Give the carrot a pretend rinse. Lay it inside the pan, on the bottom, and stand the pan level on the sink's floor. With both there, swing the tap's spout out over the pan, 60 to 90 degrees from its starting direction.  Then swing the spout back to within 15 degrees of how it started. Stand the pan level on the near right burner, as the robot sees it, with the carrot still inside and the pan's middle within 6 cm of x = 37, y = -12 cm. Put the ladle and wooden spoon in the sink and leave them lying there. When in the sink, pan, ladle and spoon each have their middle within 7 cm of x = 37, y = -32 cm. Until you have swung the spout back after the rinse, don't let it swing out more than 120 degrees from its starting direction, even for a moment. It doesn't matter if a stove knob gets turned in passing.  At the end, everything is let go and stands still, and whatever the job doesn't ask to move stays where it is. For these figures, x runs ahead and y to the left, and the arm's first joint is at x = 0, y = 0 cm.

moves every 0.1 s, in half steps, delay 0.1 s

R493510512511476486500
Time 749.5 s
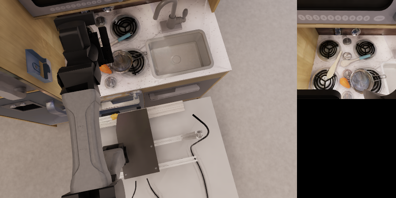C578 R458653318486569571598500519073

R488518524523452472500
R482544522523436462493
R480574509519430456493
R478588505514428455494
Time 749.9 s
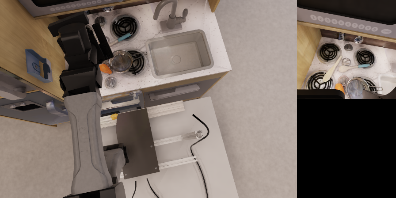C578 R457654320480563575593487535065

R476588501514426455500
R475580502516426456493
R473580504517426454500
R473584501516426456494
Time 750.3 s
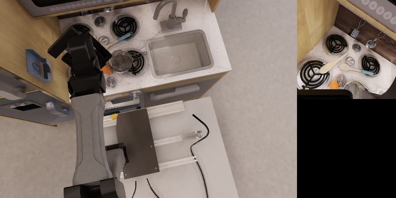C578 R456665321470564571572466561059

R473592498513428456500
R479600488502438463495
R481610479493448468500
R485588477489464478500
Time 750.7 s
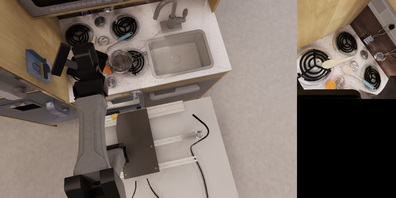C578 R453675321462566565543450575053

R488564480490476487500
R489544485492484494500
R491540485493490496500
R491542482490492497500
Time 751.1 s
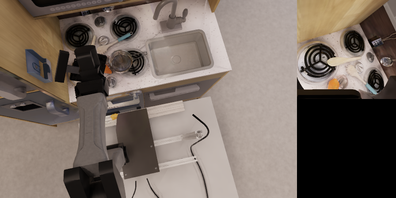C578 R453679321460568562532448579053

R493544481490492497500
R494542482488494498500
R496530486491496498500
R498512493
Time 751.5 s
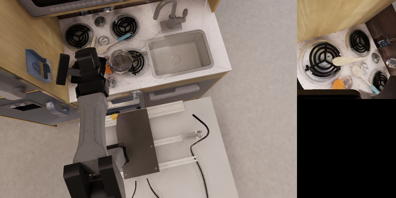C578 R452683319459571558529450582053

hold
hold
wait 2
R501510521507500501500
R500520541514498501500
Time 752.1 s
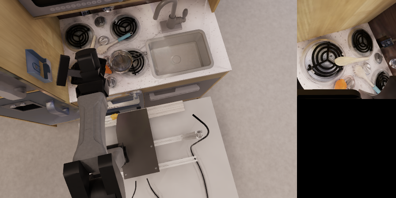C578 R452684319459571557528451582053

R504546545510500500500
R511562543506500499500
R512554536
R516540534504502501500
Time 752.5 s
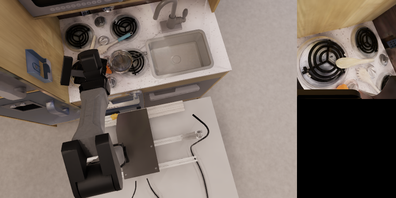C578 R451694322458571556526451583053

R513520531507504501500
R510510529507504501500
R500500500500500500500
R500500500
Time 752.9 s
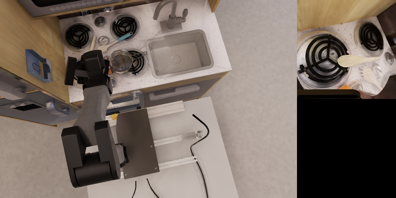C578 R452698323458572555526452583052

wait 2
R503498503497494503500
R505494504496490505500
R506494505492482509500
R506496505488478511500
R508496506487476510500
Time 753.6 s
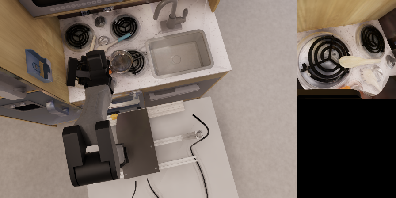C578 R452698323453571552523453585052

R503494505488474511500
R500496503491480508500
R500502503492486506500
R500504503493492505500
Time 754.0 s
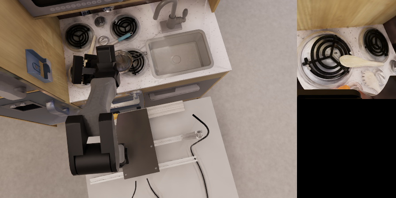C578 R452699324445571543515457589052

R504504508496496502500
R505506509
R505508512
R505510512
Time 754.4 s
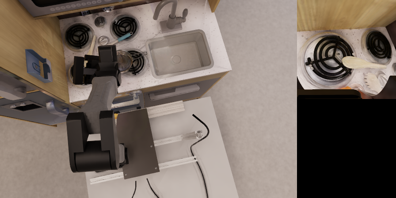C578 R452700323442570541514458590052

R508512512
R510512513
R510512513
R510512513
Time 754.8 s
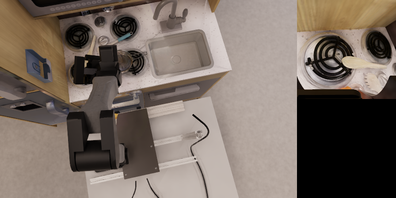C578 R452700323441570541514459590052

R510512513
R510512513
R510512513
R510512513
R508512512
R510512513
R510512513
R510512513
R508512512
R510512513
R508504509498502496493
R509498505498502496493
R512498510
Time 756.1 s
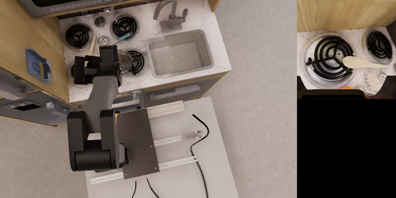C578 R452700323441570540514460590044

R514496511498502496505
R515502510
R514504511
R511506512
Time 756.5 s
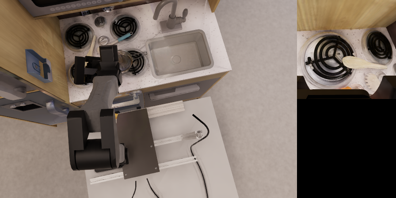C578 R452700323441570540513459590044

R510508510
R510508510
R511508512
R511508512
R511508512
R511508512
R514508511498504496500
R514508511498504496500
R514508511498504496500
R514508511498504496500
R512508510498504496500
R512508510498504496500
R514508511498504496500
R514508511498504496500
R511496506498504496500
R507482501498504496500
R513484503498504496500
R516484506498504496500
R516488508498504496500
R516492508498504496500
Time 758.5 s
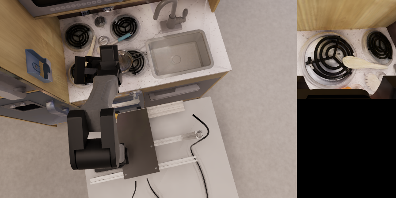C578 R452700323441570540513459590044

R512496510498504496500
R511500512
R511502512498504496500
R513504513498506496500
R513504513498506496500
R513504513498506496500
R513504513498506496500
R513504513498506496500
R513504513498506496500
R513504513498506496500
R513504513498506496500
R513504513498506496500
R513504513498506496500
R513504513498506496500
R513504513498506496500
R513504513498506496500
R513504513498506496500
R509490505498506496500
R506474499500506497500
R511466499500506497507
R518458500498506496507
R517458504500506497500
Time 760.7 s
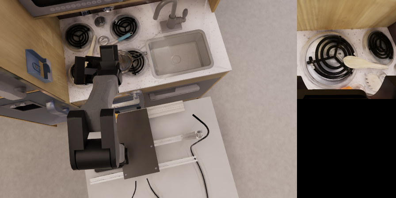C578 R452700323441571539512460591049

R516462508503506497500
R514468509503504497500
R513472506
R514470509504504498500
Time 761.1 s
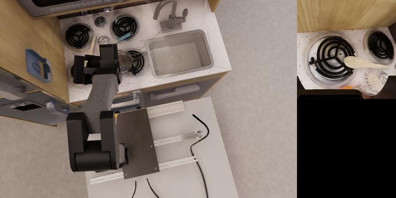C578 R452699322441572537512462592051

R512470510505504497500
R511472512507504498500
R508480509504502498500
R506494502
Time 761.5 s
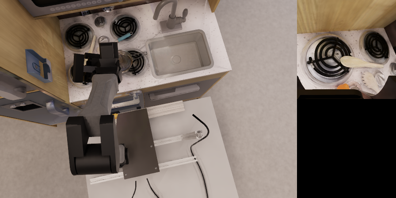C578 R453695323442571540513460591051

R504502498
R501506496
R500504497
hold
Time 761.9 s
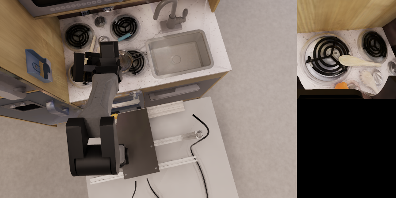C578 R454695323442571540513460591051

hold
R498512509503500500500
R498520519507500501500
R498528519506500499500
R497538516
R497546503497500500500
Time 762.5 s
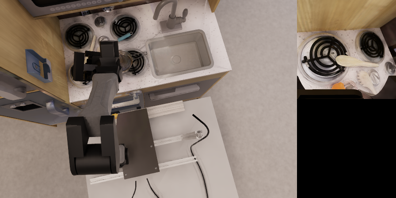C578 R454695325443570542513458590051

R497546495494500501500
R498542490
R496540489
R496540489494500501500
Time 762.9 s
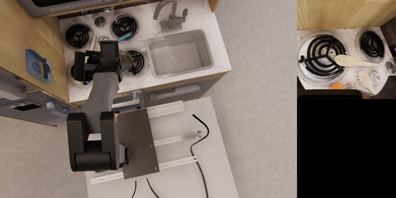C578 R454696326443570542513457589051

R498538490494500501500
R496536492
R497532495
R497524495
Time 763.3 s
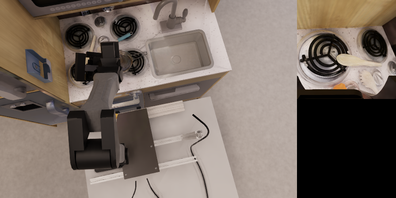C578 R454698325443571541513459590051

R498512499
hold
hold
hold
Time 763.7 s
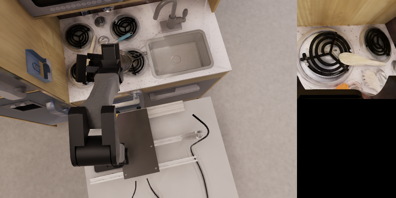C578 R454700325443571541513459590051

R499504494
R499504494
R501502496
hold
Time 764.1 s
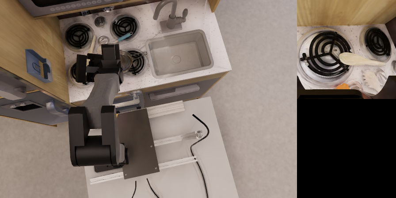C578 R454701325443571541513459590051

hold
R498500499497500500460
R498500499497500500460
R499466494497500500463
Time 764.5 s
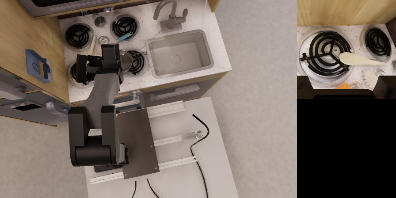C578 R454701325443571541514459590033

R500430490497500500473
R500408482500500500474
R500388482506500499474
R501414486507500501490
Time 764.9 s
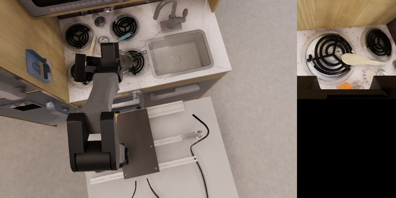C578 R454695323443572539514461591027

R500450487
R500476490
R499478494
R500476500
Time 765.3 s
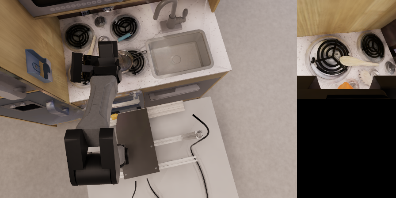C578 R454690321443572540514461591027

R499474504
R498472506
R498474509507500501490
R499482507
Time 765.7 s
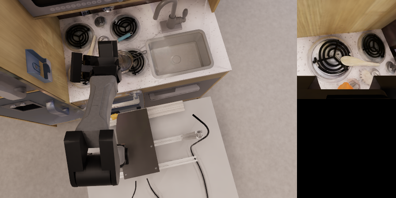C578 R454688320443572539514461591027

R500492503
hold
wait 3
R524502512484504500490
R549502522470508501490
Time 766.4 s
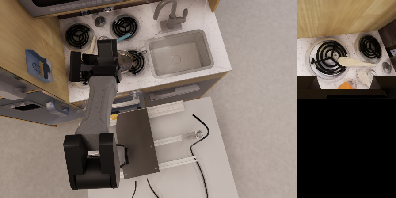C578 R454686321443571540514460591027

R574510530452510502490
R587528515435510503490
R577548507435504503490
R567556506441502506490
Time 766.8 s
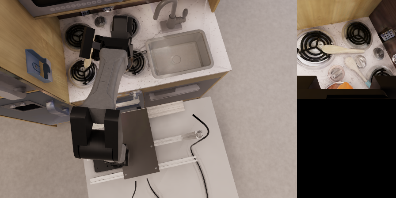C578 R467683332447578534523475594026

R536566488456498506490
R513570475469496506490
R496564458475494505490
R493560461481494505490
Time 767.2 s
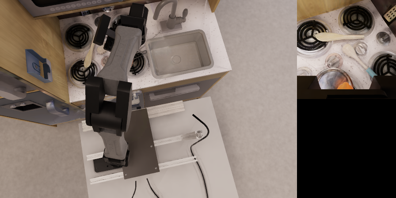C578 R475687334447582522526492596026

R491558467482494503490
R491558470483494504490
R494552476486494504490
R495550478487494503490
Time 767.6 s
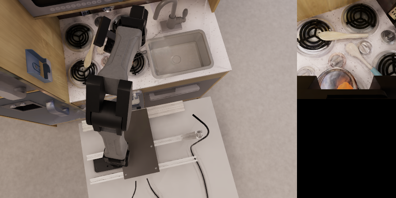C578 R474689333446582519526494596026

R494548476487494503490
R494550476487494503490
R495550478487494503490
R495550478487496503490
R495548478489496504519
R495548478489496504519
R495546481489496504518
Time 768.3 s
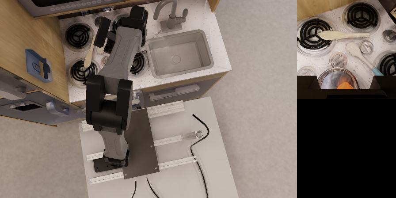C578 R474690332446582518526495597035

R496542483490494502500
R495536488492496504500
R496524492
R497508500
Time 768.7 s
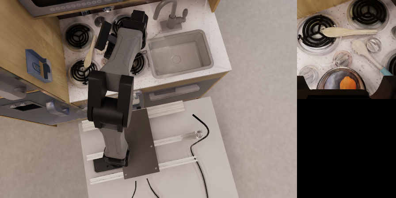C578 R474695329445583513524501597044

R498498506
R499496507
R499498507
R502498507
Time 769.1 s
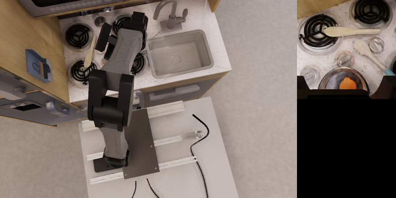C578 R473696329444582512524502597044

R501498506
R502498504
R502498504
hold
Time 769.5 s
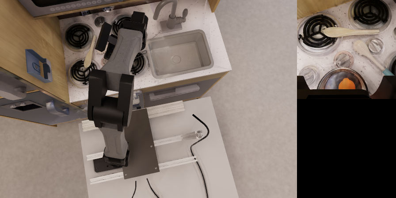C578 R473696329444582513524501597044

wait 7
R502462501
R502426501
R497400497500508500500
R491390485499516502500
R483420470498536506496
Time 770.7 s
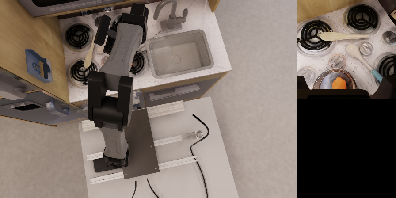C578 R474688334445582517525497597044

R475440464501554508500
R470464465502568510494
R469482475504574511500
R469490490506576508495
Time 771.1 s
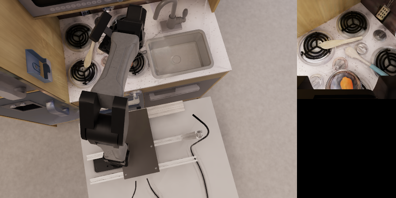C578 R472681328447580529547499588037

R474490497511578506500
R479488501512580505500
R482486500513582506500
R484486500513584506495
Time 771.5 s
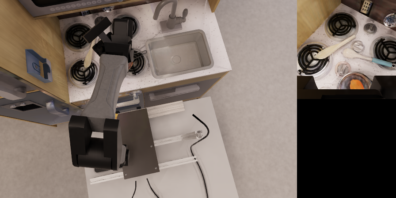C578 R467682325457578546574500568031

R485488496513586506495
R488488495511580506494
R491490495511576506500
R503490497509556505500
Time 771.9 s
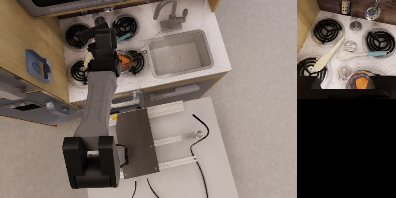C578 R462682324474576560592500539025

R508492494509538502500
R511492493506524499500
R506492492506516499500
R503492490504510498500
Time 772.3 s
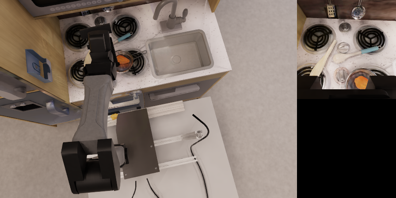C578 R462682325484574565597501523025

R502494488504508498500
R500494490
R501498493
hold
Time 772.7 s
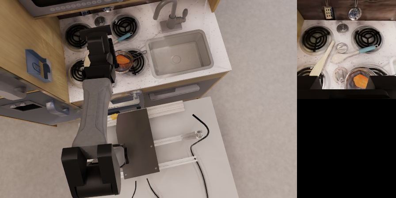C578 R463681324486573567598500520025

hold
hold
hold
hold
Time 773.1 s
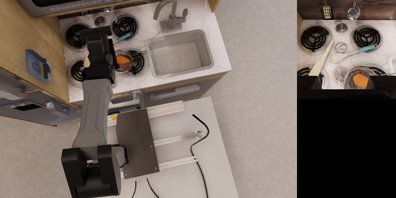C578 R463681324487573567598500519025

R496518520507498501500
R495538540512498502500
R495560540507498501500
R495578535500498500500
R497570523
